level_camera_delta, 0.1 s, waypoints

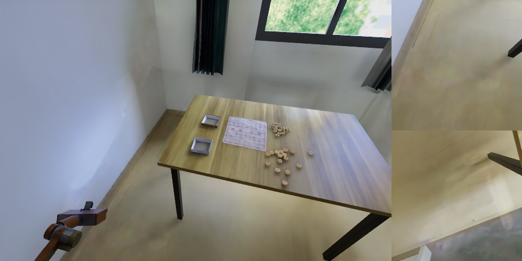R 665 524 284, 0 100 0, 66 0 75, 84. L -473 850 443, -2 76 65, 100 1 3, 84. Base. Head 0 40. Camera 778, 0 63 78, 100 0 0

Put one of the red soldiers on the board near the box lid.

R500500500501500500500 L499500500500500500499 B514504517
